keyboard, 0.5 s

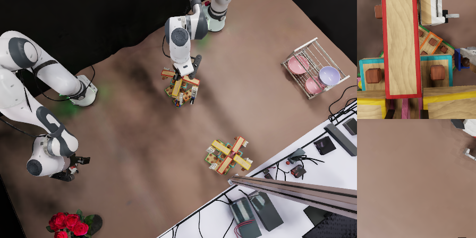R -563 1200 51, 8 98 16, -98 5 21, 87. L 3 1044 489, 0 100 0, -36 0 -93, 23. Camera 1329, 0 97 23, 100 0 0

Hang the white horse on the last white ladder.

R> a43 f8 s23 k3 e15 j2 L> x1
